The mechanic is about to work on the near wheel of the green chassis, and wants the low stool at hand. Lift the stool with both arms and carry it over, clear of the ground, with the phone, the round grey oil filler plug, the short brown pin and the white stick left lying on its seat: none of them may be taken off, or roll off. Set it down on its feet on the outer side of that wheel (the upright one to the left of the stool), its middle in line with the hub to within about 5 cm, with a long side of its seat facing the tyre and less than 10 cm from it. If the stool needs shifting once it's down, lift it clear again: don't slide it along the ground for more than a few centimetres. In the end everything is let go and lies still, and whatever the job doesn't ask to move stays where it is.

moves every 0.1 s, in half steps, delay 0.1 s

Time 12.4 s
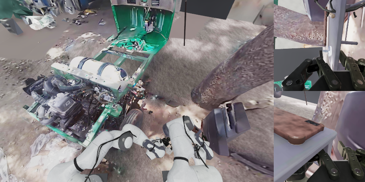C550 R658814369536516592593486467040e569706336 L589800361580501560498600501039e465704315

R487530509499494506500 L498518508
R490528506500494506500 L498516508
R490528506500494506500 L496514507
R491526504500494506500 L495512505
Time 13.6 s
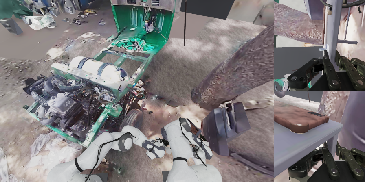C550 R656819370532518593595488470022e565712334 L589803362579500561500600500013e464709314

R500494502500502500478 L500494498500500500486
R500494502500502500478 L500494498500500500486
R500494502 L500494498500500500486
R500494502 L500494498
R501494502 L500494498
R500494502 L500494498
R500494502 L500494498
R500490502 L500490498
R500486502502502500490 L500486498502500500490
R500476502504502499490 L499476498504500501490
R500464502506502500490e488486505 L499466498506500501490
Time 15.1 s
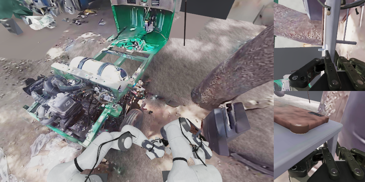C550 R655818369532519593595488470022e564710335 L588802362580501560499600499014e463707315

R507412506518502501490 L506420501516500500490
R509414506518500501490 L506424501516500500490
R509424506516500500490 L506434500515498500490e489468520
R509432506515500500490 L506442500515498500490e490474516
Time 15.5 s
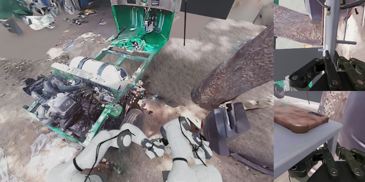C550 R655814369533518593594490469022e563708335 L588798362580501560498600501014e462704317

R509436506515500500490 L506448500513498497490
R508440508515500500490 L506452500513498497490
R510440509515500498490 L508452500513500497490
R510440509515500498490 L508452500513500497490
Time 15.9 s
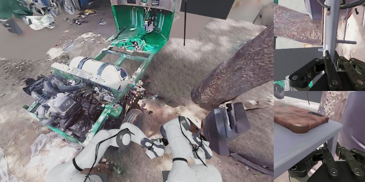C550 R655813369533517593594490469022e563707336 L588797362580501561498600502014e461703318

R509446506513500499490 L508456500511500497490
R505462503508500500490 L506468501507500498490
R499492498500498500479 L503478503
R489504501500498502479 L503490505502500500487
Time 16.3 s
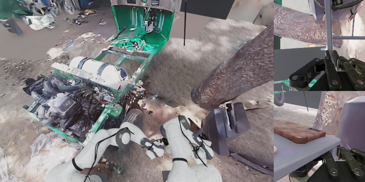C550 R657805370533510594594491467023e563706336 L590788362579493561501600509001e461701319

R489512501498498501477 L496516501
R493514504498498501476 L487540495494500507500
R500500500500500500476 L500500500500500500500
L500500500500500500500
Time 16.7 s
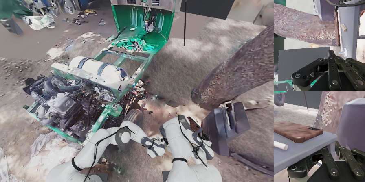C550 R657805369533511594594490468024e562706336 L590787362580494560501600510000e461699319

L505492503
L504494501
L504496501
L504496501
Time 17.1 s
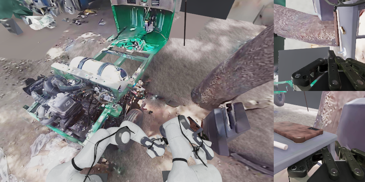C550 R657805369533511594594490468024e562706336 L590786362580493560501600510000e461699319

L504496501
L504496501
hold
hold
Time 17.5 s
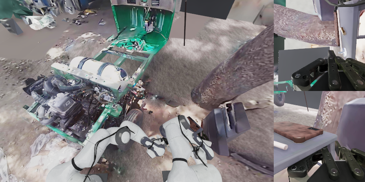C550 R657805369533511594594490468024e562706336 L590786362580493560501600510000e461699319

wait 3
R500502498 L498502501
R501504496502500500490 L496502499
R504508493503500503490 L491502496498500501500
R505512489507500504490 L487504493496502501500
R508516484509500504490 L480504489493504504500
R511520480513500507490 L475504485490504506500
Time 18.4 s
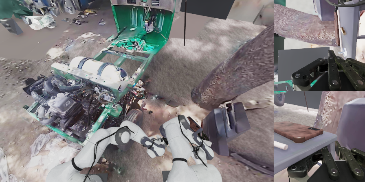C550 R657805369534510594594491467024e563706336 L590786362580494560501600509000e460698320

R514524479515500508490 L472504487488506507540
R514526477516500508490 L472506487485508509540
R516526477515498508490 L475508492485510509540
R516526479515498508490 L479508495483510508540e472474522
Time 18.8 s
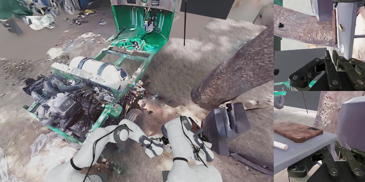C550 R657806367534508594594494466024e566707336 L586787361581499558498600505025e458696322

R515524481515498508490 L484506496484510506532e475478518
R515524481513498507490 L488506497484510504519
R512524484511500507490 L491504496485508502506
R512524486509500506490 L494504492487508503500
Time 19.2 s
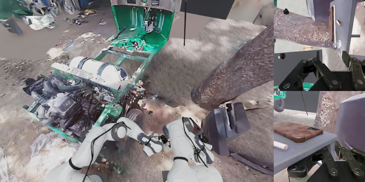C550 R658808365534505594594496466024e569709335 L584788362583505556493600500057e455693324

R511524490505502505490 L498502491489506501500
R510526492503502505490 L501500490490506499500
R510528492503504505490 L500500492492504498500
R510532492500504506490 L498500491492504498500
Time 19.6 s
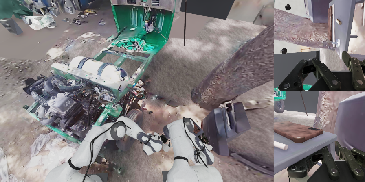C550 R658808365534504594594497466024e570710335 L584789362583508555492600498057e454692325

R510534492500506506490 L498500493494504499500
R510538492499506506490 L499498498
R512540493497506505522 L498498500
R514542495493508504522
